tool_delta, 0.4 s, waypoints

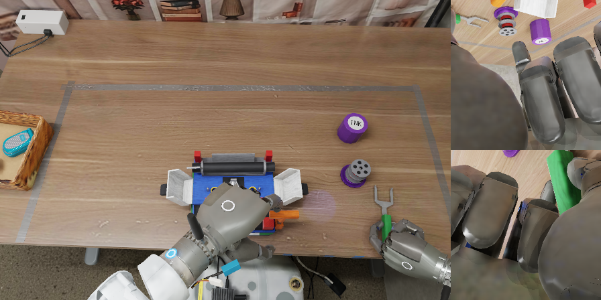R 376 762 172, 13 48 87, 98 6 -18, 13, tips -57 -152 227, -57 -174 229, -30 -138 134, -6 -138 134, 8 -149 123. L 73 580 126, 35 93 6, 20 -14 97, 58, tips -72 132 223, -72 202 224, -35 150 122, -17 156 123, 5 158 114. Camera 778, -1 90 44, 100 1 0

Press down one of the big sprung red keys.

R498500502500499500521t495508503i497493502m500500500 L500500500500500500503t500501500i500500500l500500500
